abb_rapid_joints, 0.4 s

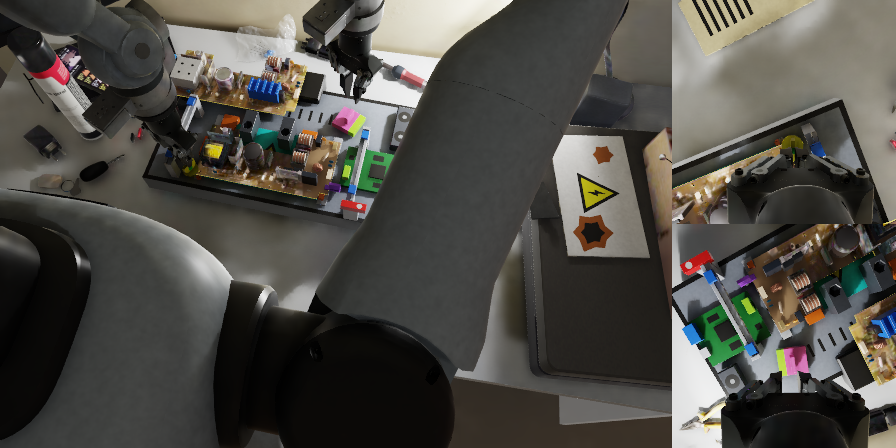R joints -130 -76 62 85 27 14 -47, 511 -142 147, 1 0 -100, 52 85 0, 18. L joints 128 74 -54 -112 23 -20 23, 366 127 87, 1 -1 -100, 44 90 0, 4. Camera -36 -206 865, 39 7 -92, 17 -99 0
T_ROB_R: MoveAbsJ [-130.1,-76.2,61.9,84.6,26.9,14.2,-47.1], vmax, fine, tool0;
T_ROB_R: g_MoveTo 17.7;
T_ROB_L: MoveAbsJ [128.3,74.2,-54.1,-112.4,22.9,-20.1,23.1], vmax, fine, tool0;
T_ROB_L: g_MoveTo 4.5;

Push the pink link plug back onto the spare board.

T_ROB_R: MoveAbsJ [-132.4,-74.8,65.4,82.1,21.4,18.3,-49.1], vmax, fine, tool0;
T_ROB_R: g_MoveTo 18.1;
T_ROB_L: MoveAbsJ [129.3,71.7,-56.0,-112.3,39.0,-27.5,18.9], vmax, fine, tool0;
T_ROB_L: g_MoveTo 0.0;
